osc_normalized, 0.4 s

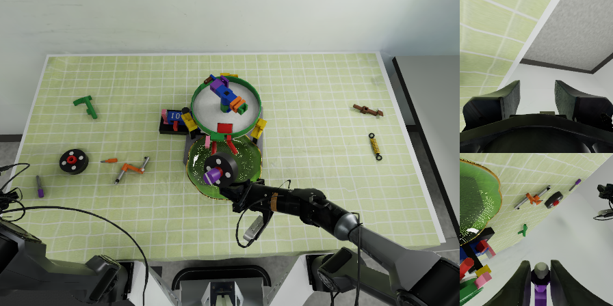R 200 -18 178, 34 84 -42, -62 54 58, 15. L 204 652 88, 29 57 -77, -53 76 37, 40. Camera -3 1 868, 41 -4 -91, -4 -100 3

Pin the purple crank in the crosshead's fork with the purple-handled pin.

[0.000, 0.000, 0.000, 0.000, 0.000, 0.000, 1.00, 0.032, -0.126, -0.061, 0.127, -0.305, -0.225, 0.20]
